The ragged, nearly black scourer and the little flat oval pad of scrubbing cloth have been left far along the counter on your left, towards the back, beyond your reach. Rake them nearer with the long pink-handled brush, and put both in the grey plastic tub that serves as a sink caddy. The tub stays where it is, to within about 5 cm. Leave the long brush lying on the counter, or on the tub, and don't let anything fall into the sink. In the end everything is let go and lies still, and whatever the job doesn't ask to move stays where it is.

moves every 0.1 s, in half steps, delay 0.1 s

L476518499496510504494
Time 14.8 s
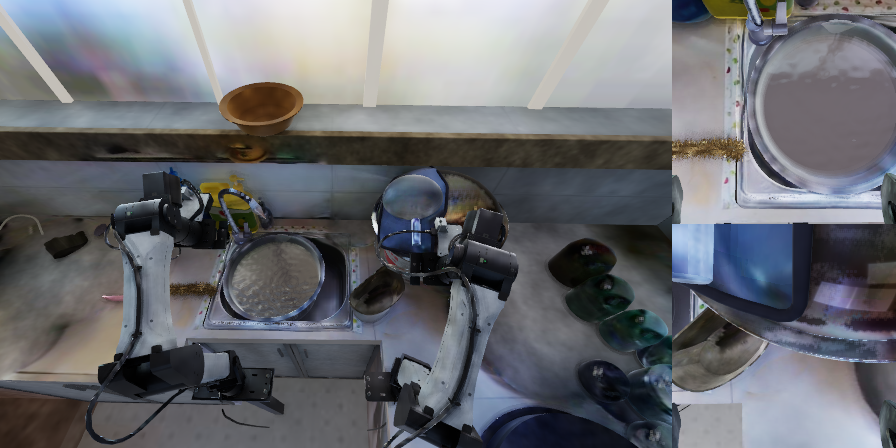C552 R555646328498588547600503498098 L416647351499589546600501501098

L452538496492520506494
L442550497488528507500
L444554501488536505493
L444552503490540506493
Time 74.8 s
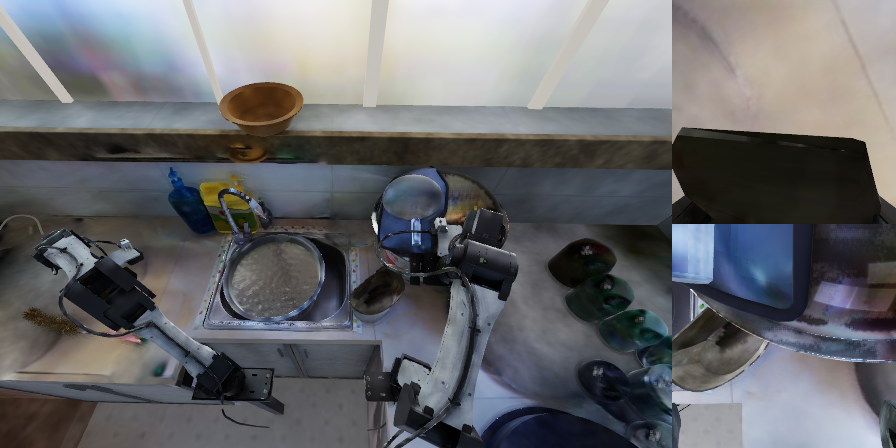C552 R555646328498588547600503498098 L335699344497599512586509451059

L562450497506498510500
L580444496506498510500
L560444501508498510500
L558444499507498512500
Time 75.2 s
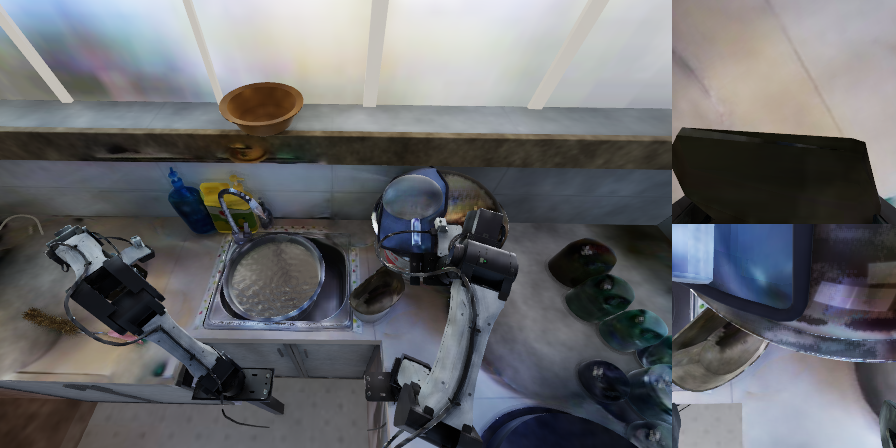C552 R555646328498588547600503498098 L344695344496599513585510449059

L564452495506498510500
L580452494506498510500
L560454497506496510500
L558456495506496510500
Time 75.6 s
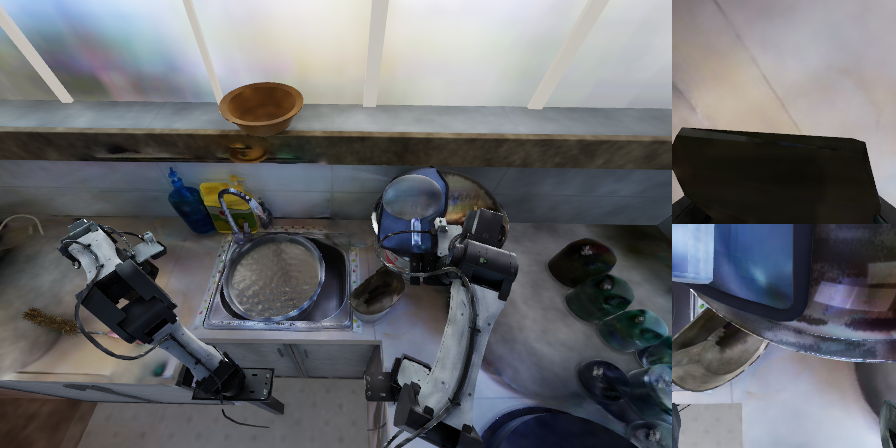C552 R555646328498588547600503498098 L357689344493598516583515447059

L567462491506496510500
L581464490506498510500
L558464493506496510500
L556466493508494508500
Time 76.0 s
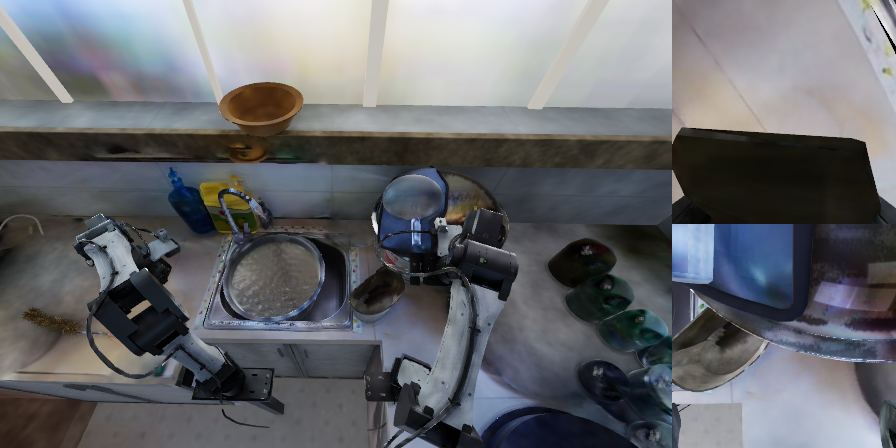C552 R555646328498588547600503498098 L368684344491598519582518445059

L565476489506494506500
L583474490508498506500
L558474493508496506500
L559478491508494506500
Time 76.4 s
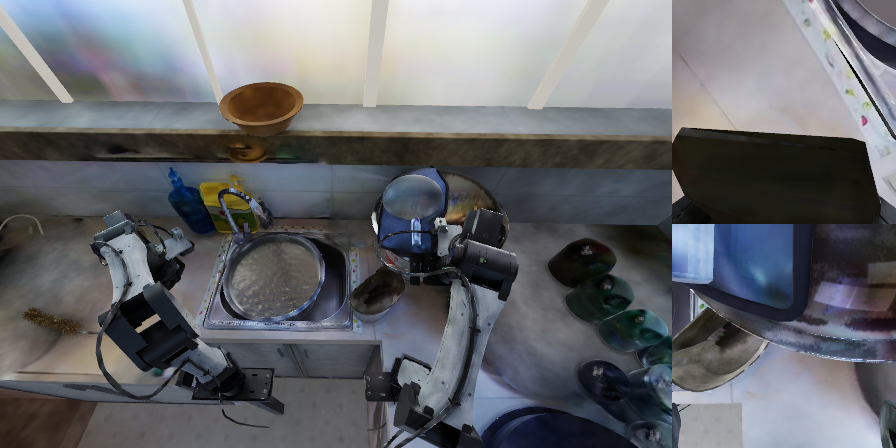C552 R555646328498588547600503498098 L379681344490597522580521444059

L567486489508494504500
L583486490508496502500
L557482491510494504500
L557486491510494502500
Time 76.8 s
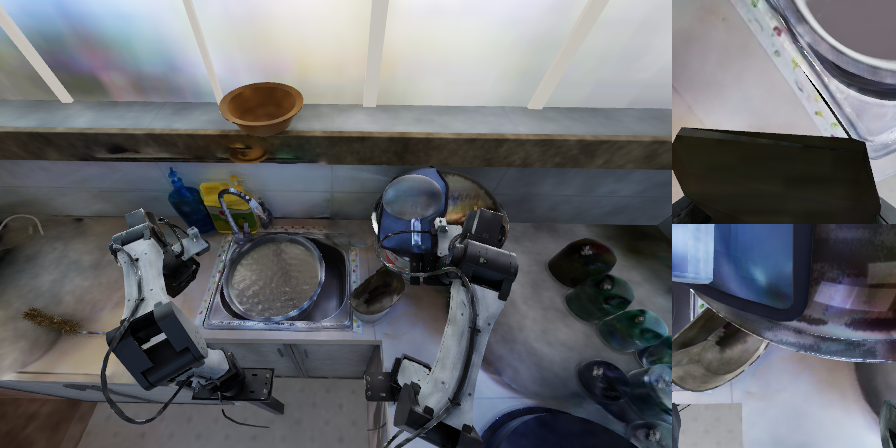C552 R555646328498588547600503498098 L391679344491596525578523442059

L567494487508494502500
L581494490510496500500
L557492491510492502500
R509502488500508500500 L555494491512492501500
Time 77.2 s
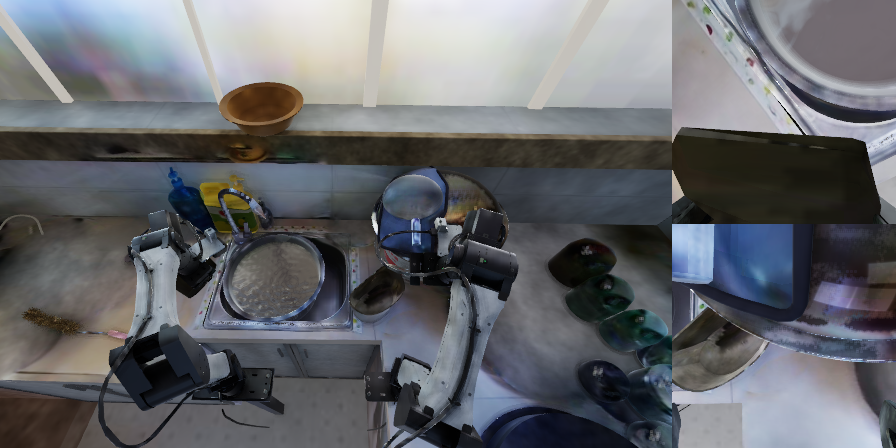C552 R555646328498588547600503498098 L403678343492595529577524440059

R517506475500514500500 L563498491510492500500
R522508463498520500500 L579496490512494499500
R516508469498516500500 L554494493510492498500
R517510471498516500500 L553496491510490496500
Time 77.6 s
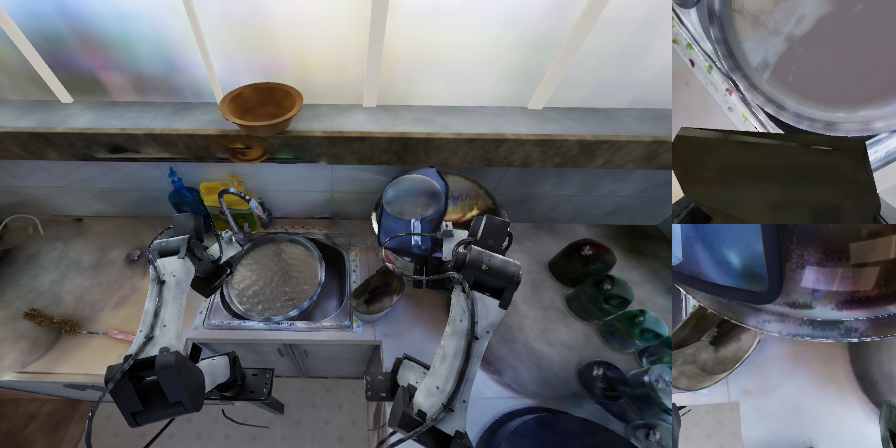C552 R557646325501588547600503492098 L414678343494594533575526439059

R522514467496520500500 L561500491510492496500
R524516461496522500500 L574498492510494494500
R518512469496516500500 L550496492510490496500
R518512469496516498500 L548498494510488494500
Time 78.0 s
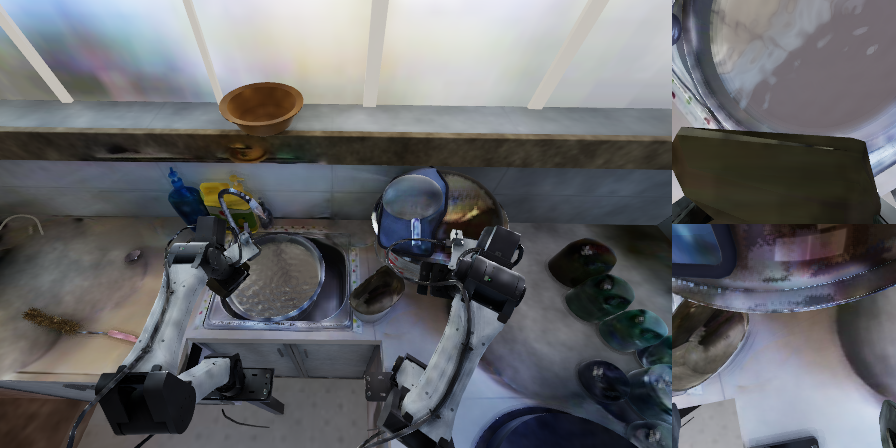C552 R561647320507588546598502480098 L428678343499593537573525437059

R520514467498518498500 L558498493510490494500
R524516461498520496500 L572498491510494492500
R516512469498514496500 L548498494510490494500
R507508484498506498500 L546498494508488492500
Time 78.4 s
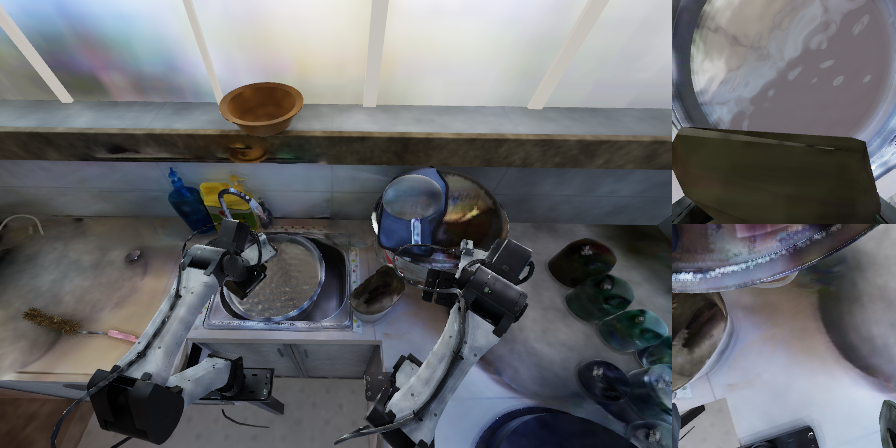C552 R564648315514588546595501469098 L440678342504592539572524435059

R502508492 L556498495510490490500
R502508496 L572498495511494488500
R500508496 L548500494508490490500
R500506496 L546502496506490490500
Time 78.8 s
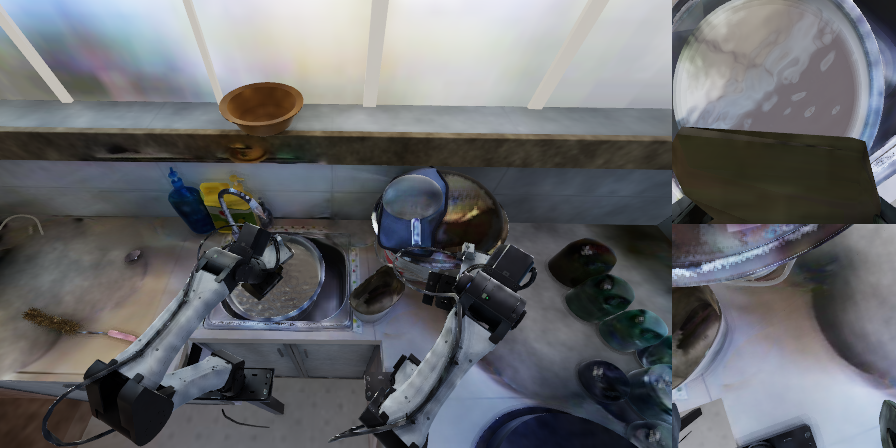C552 R564648314516587546595500468098 L452677342511590543572523434059

R500508496 L556504497506492490500
R500506496 L572504495507496488500
R500504496 L548504496504492492500
L546502496504490490500
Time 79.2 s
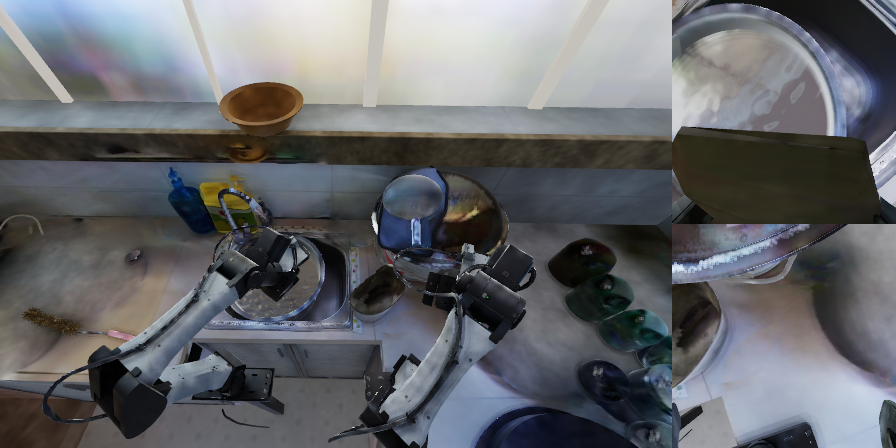C552 R564649313515588545595500468098 L464677341518588544571520432059

L556500497506492490500
L572498493509496486500
L548496496506494490500
L548494496506492490500
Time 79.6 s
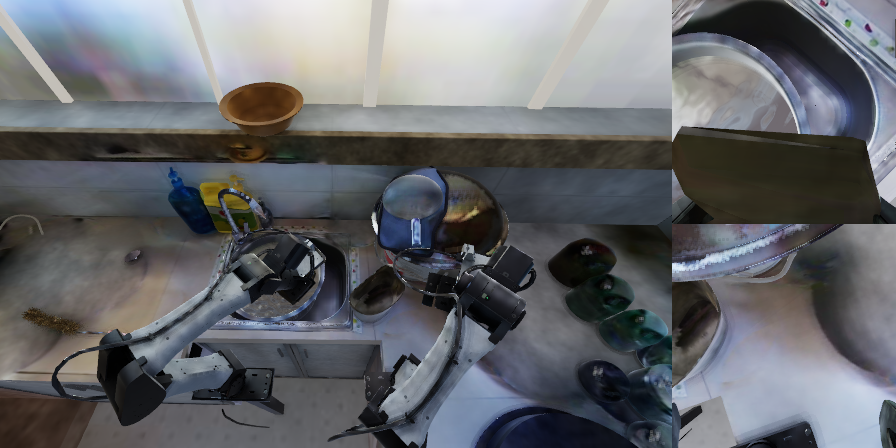C552 R564649313515588545595500468098 L475678339524586545570517431059

L558492495509494488500
L574488492511496485500
L550484496509494488500
L550482494509494488500
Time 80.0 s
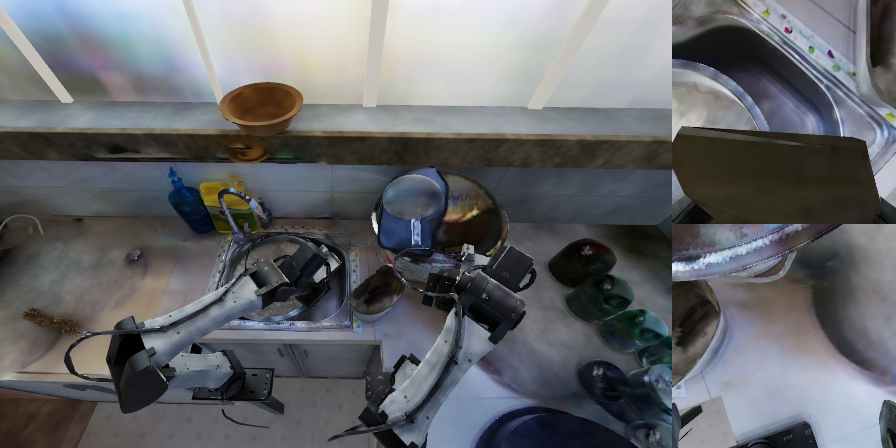C552 R564649313515588545595500468098 L486680336530585545568514428059

L562476495511494485500
L581472490511498481500
L556474495511494485500
L556474495509494484500
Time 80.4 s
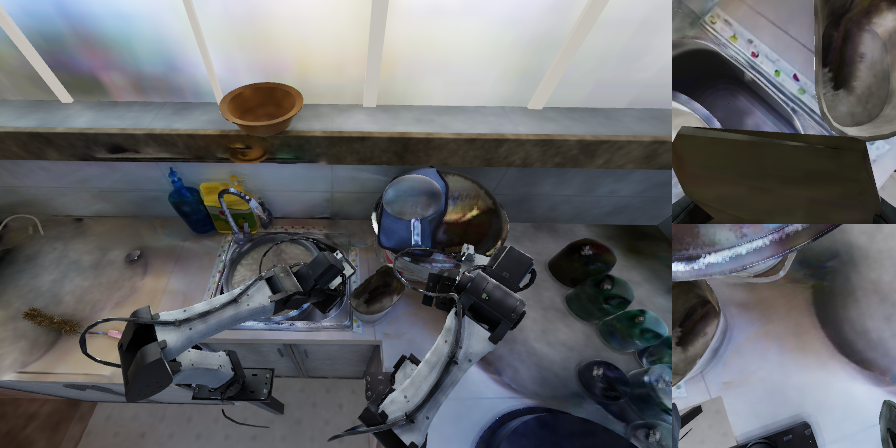C552 R564649313515588545595500468098 L497680333536582544566511426059

L564472493511496483500
L581472490511498481500
L556474495509496486500
L558478509509494488500
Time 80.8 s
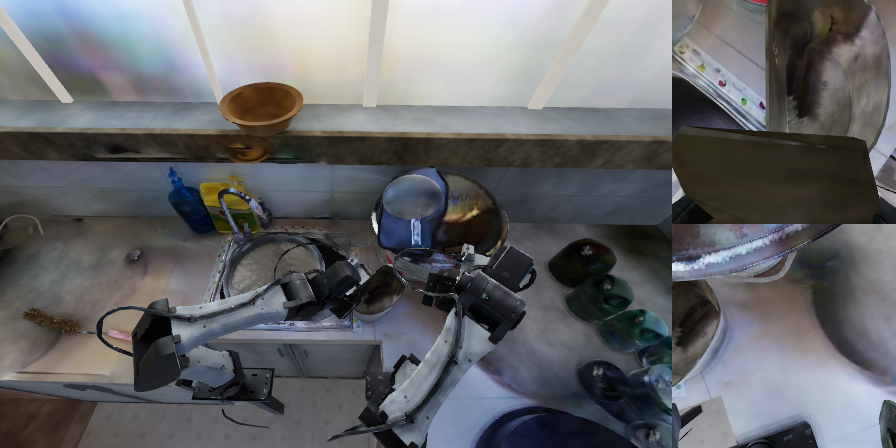C552 R564649313515588545595500468098 L509680330542579545564509424059

L567480523509492486500
L577484526509494486500
L547484518506494490500
L535482524506494492500
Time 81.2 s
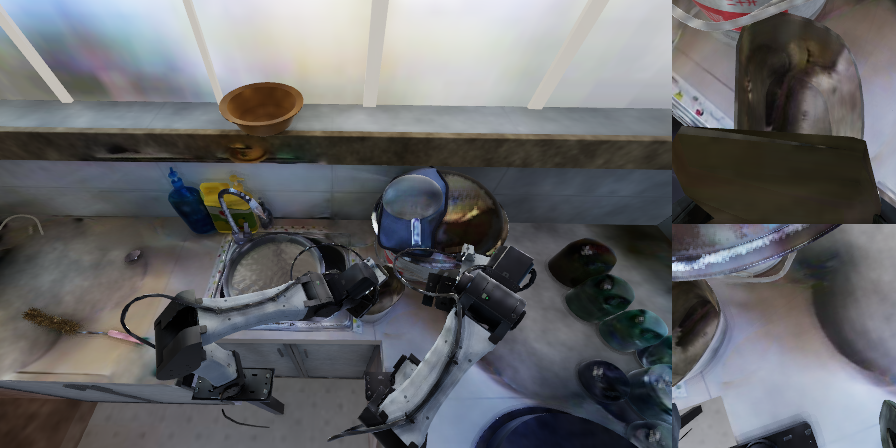C552 R564649313515588545595500468098 L519682331545577545564508423059

L535478530506492490500
L538482534506492490500
L531486532506494494500
L525484527506494494500
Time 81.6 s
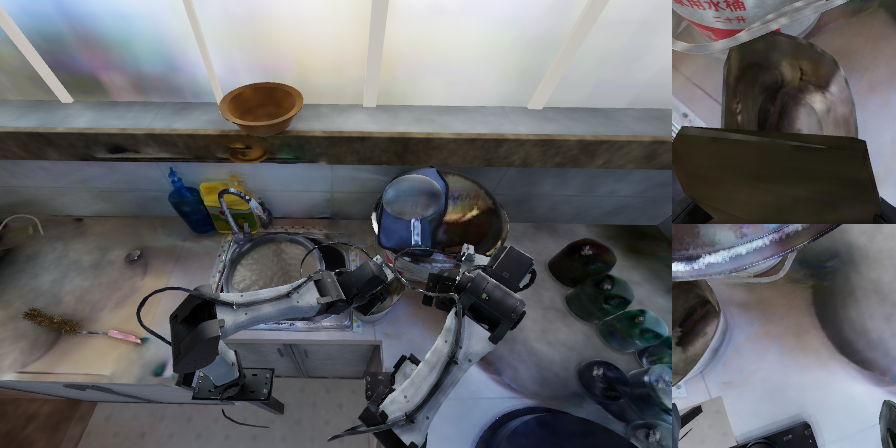C552 R564649313515588545595500468098 L525683334546577545563508423059

L521478527506494492500
L519478527506494492500
L517478527506494492500
L517480529506494492500
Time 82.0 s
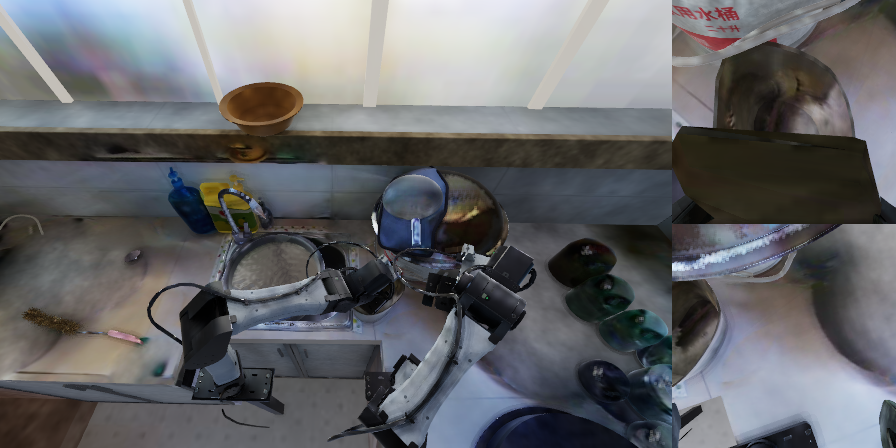C552 R564649313515588545595500468098 L528684335546577545564507423059

L515480529506494494500
L511478525504494494500
L507476520504494494500
L503476518504494494500
